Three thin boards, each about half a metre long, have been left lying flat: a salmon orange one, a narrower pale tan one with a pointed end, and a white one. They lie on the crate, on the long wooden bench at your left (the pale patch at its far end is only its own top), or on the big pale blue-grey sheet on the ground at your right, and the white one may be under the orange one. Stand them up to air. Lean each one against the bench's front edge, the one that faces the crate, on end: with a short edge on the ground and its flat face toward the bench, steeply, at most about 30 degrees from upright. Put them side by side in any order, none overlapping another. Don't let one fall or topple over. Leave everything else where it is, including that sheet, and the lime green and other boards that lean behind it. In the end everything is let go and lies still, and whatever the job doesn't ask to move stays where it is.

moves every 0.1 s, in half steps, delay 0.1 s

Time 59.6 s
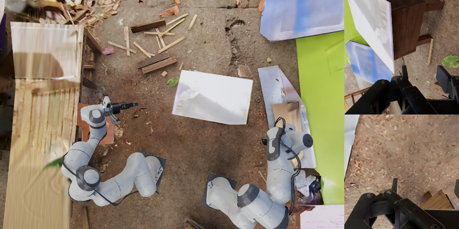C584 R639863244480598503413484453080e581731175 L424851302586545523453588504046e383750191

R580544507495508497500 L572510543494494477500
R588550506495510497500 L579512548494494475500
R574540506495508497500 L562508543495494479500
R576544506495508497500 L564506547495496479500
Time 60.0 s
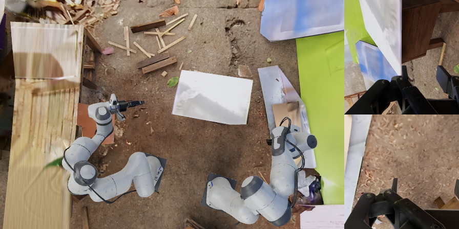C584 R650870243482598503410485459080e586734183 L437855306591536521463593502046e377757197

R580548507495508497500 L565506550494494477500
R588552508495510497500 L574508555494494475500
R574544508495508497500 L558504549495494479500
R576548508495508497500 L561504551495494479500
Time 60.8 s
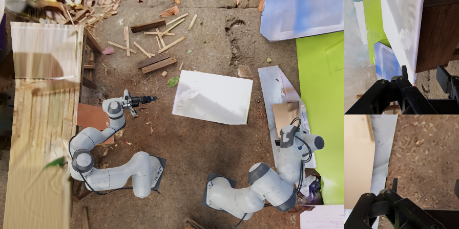C584 R668881240486599502406487469080e596743194 L456859313597520517480598498046e369774210

R579552510498508498500 L563504555494494477500
R587556510497510496500 L570506560492494475500
R571548513498506498500 L555504554495494481500
R573552513498508498500 L557514552496494485500
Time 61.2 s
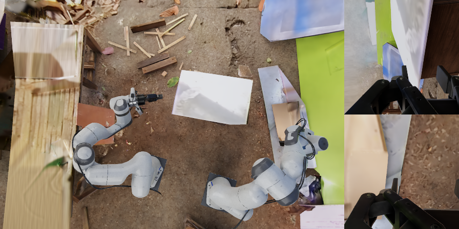C584 R680888238488599501404488475080e603750199 L468862317598509515491600495046e366785218

R577556514498508498500 L556522548496494486500
R585560513498510498500 L562530547496494488500
R569552515498508498500 L547522543499492492500
R571554513498510498500 L528508538501492494500
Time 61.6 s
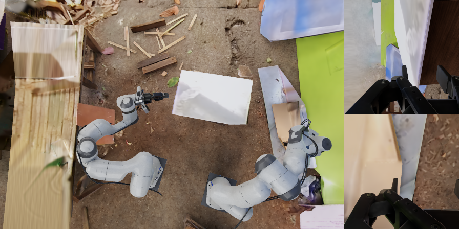C584 R690894236490599500403490479080e609757202 L477868320599505514496600492046e367794225

R573558515498512498500 L507494533501492496500
R581562515498514498500 L493488530502492498500
R566552518498512500500 L488488526502492500500
R569556515498514500500 L490486524502492502500
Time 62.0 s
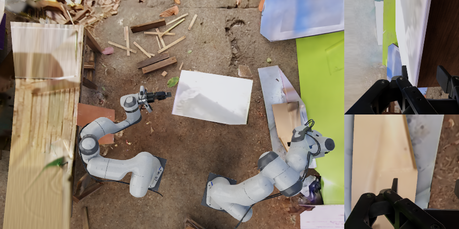C584 R698899235492600499402492483080e614763204 L479869321599503515498600492046e367798227

R571558515498516500500 L491486522502494502500
R579562514498516500500 L493484519502494500500
R561554517500514502500 L496484513
R563558516500514502500 L497488507
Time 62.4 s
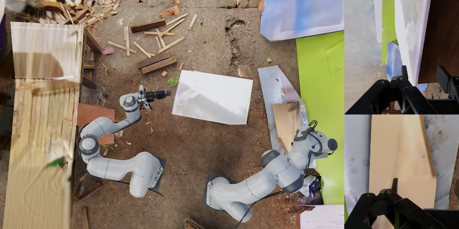C584 R709905233495600498401495489080e619772205 L478868323599504516497600493046e367798227

R567560516498514502500 L498494502
R571562515498516502500
R559556515499514504500 L501500496
R541562516499510504500 L503500495
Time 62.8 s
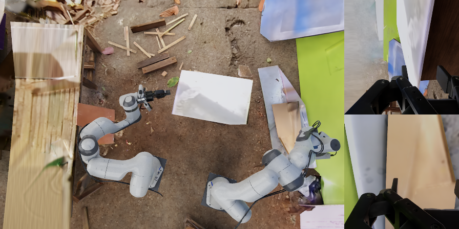C584 R718912232497600498400496494080e625781205 L478867324598503518498600493046e367798226

R525562518501508504500 L503500495
R516560522501506504500 L501500496
R509556521501506506500
R509548521501506504500
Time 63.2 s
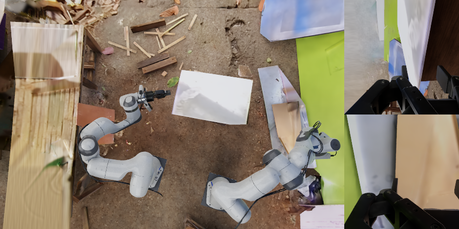C584 R722919232497600497400497497080e628790204 L478867324598502518499600493046e366799226

R507540519501506504500
R507536517501506504500
R505534517503504504500
R505534517503504506500
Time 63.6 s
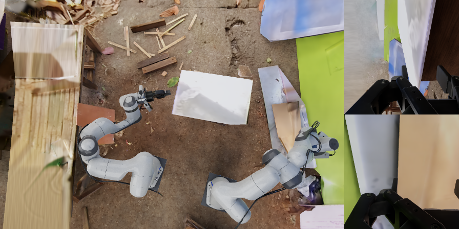C584 R723923232497600496400497497080e629794204 L478867324598502518499600493046e366799226

R504534515503506506500
R503528516503506504500
R501522516501504504500
R499516516501504504500
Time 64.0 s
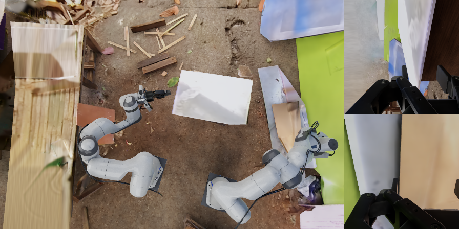C584 R724926232497600497400497497080e630797204 L478867324598502518499600493046e366799226

R499514518501504504500
R497514517501504506500
R496514515501504506500
R498512511
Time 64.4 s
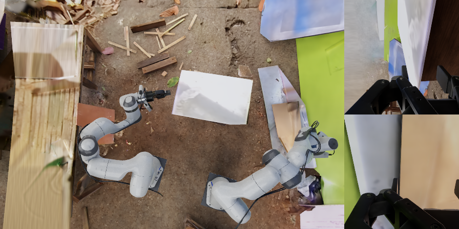C584 R724926233496600497400496498080e631798204 L478867324598502518499600493046e366799226

R501510504
R502504500
hold
hold
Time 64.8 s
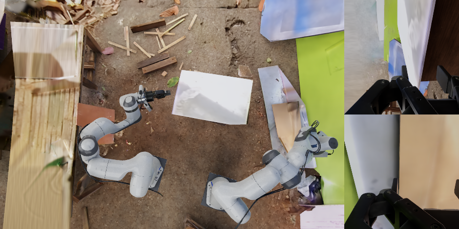C584 R724928234494600498400494499080e631800203 L478867324598503518499600493046e366799226

hold
R496498501
R496498501
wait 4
R504526501 L519510495
R509556507 L539522490500498500500
R511560506 L558522495
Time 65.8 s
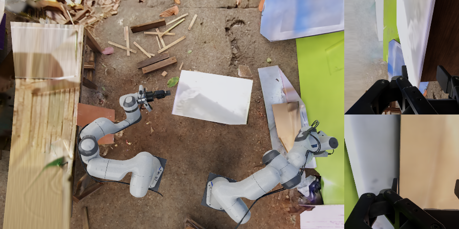C584 R724928234494600497400494499080e632801203 L479867323598504518498600492046e367799226

R515556506 L569516501
R515538504 L558510509503496495500
R517524503 L553502518503496493500
R515514506 L546498521503494493500
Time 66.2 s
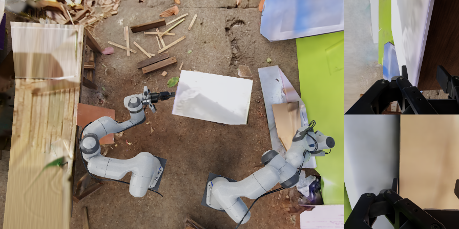C584 R724935234494600497400494499080e633807202 L487870321598506516495599491046e368800229

R513510506 L542496524503494493500
R511510504 L540496522503494491500
R509510503 L531496519503494491500
R507512503 L527498520503494491500e511518520
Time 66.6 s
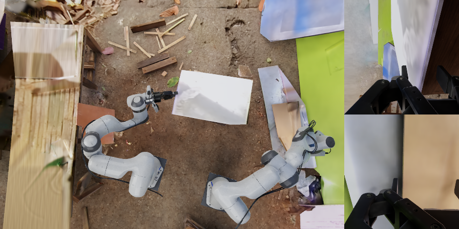C584 R725936235494600497400494499080e633809202 L492870322598507516495599491046e369802232

R507514503 L525498520503494491500e511514520
R507514503 L525498520503494493500
R506516501 L526500522503496495500
R506518501 L524502523504496497500
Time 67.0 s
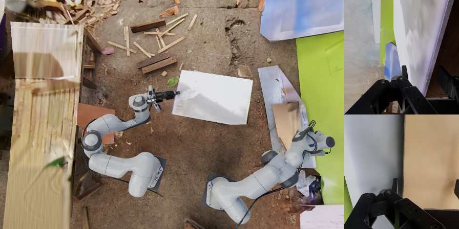C584 R725937235494600497400494499080e633810202 L495869322598505517497600491046e370802234

R506518501 L518502522503494495500
R506518501 L513502520503494495500
R506518501 L509502519503494495460
R506518501 L507502519503494495460
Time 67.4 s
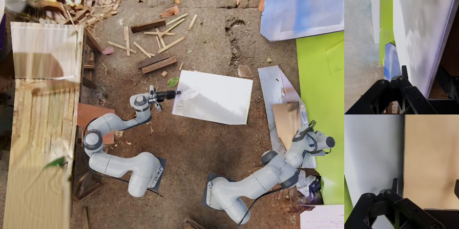C584 R725937235494600497400494499080e633810201 L496869323598506517496600491044e371802235

R506518501 L507500517503496495460
R504518501 L509500517503496493468
R504518499 L508500515503496493478
R504518499 L508502513501496496488
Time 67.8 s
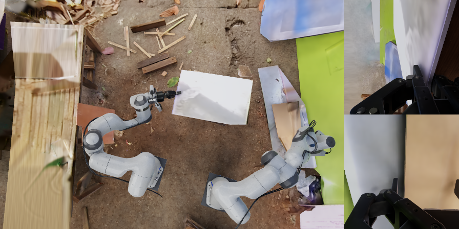C584 R726936235494600497400494499080e633811201 L497869324598505518497600492011e371803235

R504518499 L503504508502498498492
R502518500 L503506506502500500492
R502518498 L501508504500500502492
R502518498 L498508502
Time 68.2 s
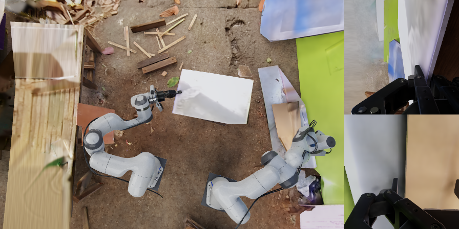C584 R726936235494600497400494499080e633811201 L498868325598502519500600492008e371805236

R502518498 L498508500
R502518498 L498506498
R500518498 L498506498
R500518498 L498506498
R500518498 L498506498
R500518498 L498506498
R500518498 L498506498
R500518498 L498506498
R500518498 L498506498
R500518498 L498506498
R500518498 L498506498
R500518498 L498506498
R500518498 L498506498
R500518498 L497506496
R500518498 L497506496
R500518498 L497506496
R500518498 L497504496
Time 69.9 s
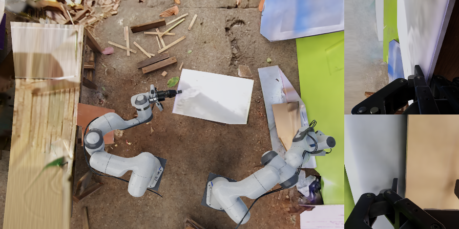C584 R726936235494600497400494499080e633811201 L498869325598502519499600493009e371805236

R500518498 L497504496
R500518498 L497502496
R500518498 L497502496
R500518498 L497502496
R500518498 L497500496
R500518498 L497500496
R500518498
R498508498 L498470500500500502492
R496496499 L499440504503502504492
R496496499 L499438504
R486498498 L501416506503502506492
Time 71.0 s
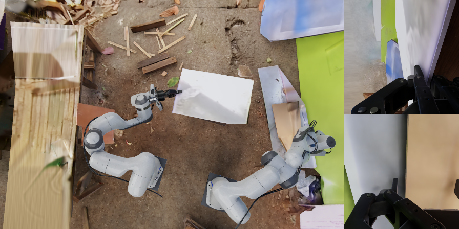C584 R726936235494600497400494499080e633811201 L498868326598505519496600493009e371802236

R475498498 L503398506503502506492
R471498498 L505398503
R462500500502502498500 L508386501503502504492
R453500499500504500500 L510378498501502506492
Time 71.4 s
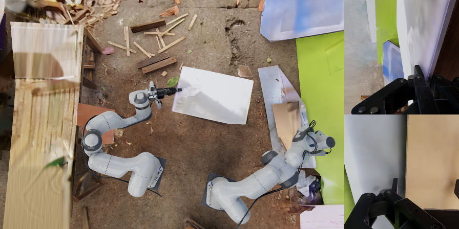C584 R726937235495600498400495499080e633810201 L498859327598512518489599495009e373793236

R443500501500506502500 L512370498501502508492
R436500502501508504500 L515368496502502510493
R434500502501508504500 L517368491502502512493e518406461
R432500503501510504500 L517366491502502512493
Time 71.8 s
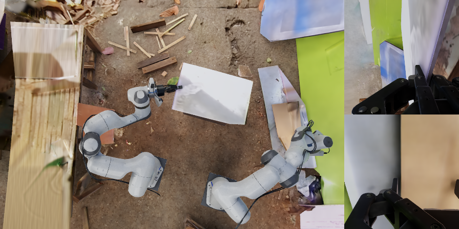C584 R724937236497600498400497501080e632807203 L499846329596520518480598498008e376780234

R437498500501508506500 L512390488
R435498500501508506500 L514390488499502504493
R433498500503508506500 L516386487499502504493
R431498501503510506500 L520374487499502506493
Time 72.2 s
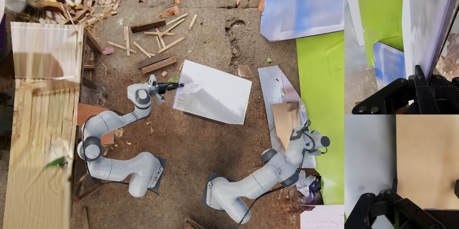C584 R720937236498600498400498505080e631804204 L501833329593531518468595501007e382765230

R437498498503508506500 L518390487
R435498498501508506500 L522390484499502504493
R500500500500500500500 L500500500500500500493
L500500500500500500493
